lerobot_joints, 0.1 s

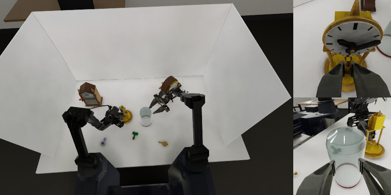R joints 5 43 6 61 94 -143, 339 -77 121, -50 83 -25, 86 51 -2, 41. L joints -11 21 58 36 -48 -9, 344 136 64, 61 -55 -57, -66 -75 1, 8. Camera -163 -31 1092, 53 -1 -85, -6 -100 -2
{"right_j1.pos": 5.3, "right_j2.pos": 43.3, "right_j3.pos": 5.6, "right_j4.pos": 60.8, "right_j5.pos": 94.3, "right_j6.pos": -142.6, "right_grip.pos": 61, "left_j1.pos": -10.9, "left_j2.pos": 21.4, "left_j3.pos": 57.8, "left_j4.pos": 36.0, "left_j5.pos": -47.5, "left_j6.pos": -8.6, "left_grip.pos": 12}

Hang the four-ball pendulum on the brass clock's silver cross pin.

{"right_j1.pos": 5.3, "right_j2.pos": 43.3, "right_j3.pos": 5.6, "right_j4.pos": 60.8, "right_j5.pos": 94.3, "right_j6.pos": -142.6, "right_grip.pos": 60, "left_j1.pos": -11.0, "left_j2.pos": 21.2, "left_j3.pos": 57.6, "left_j4.pos": 36.5, "left_j5.pos": -47.3, "left_j6.pos": -8.9, "left_grip.pos": 0}
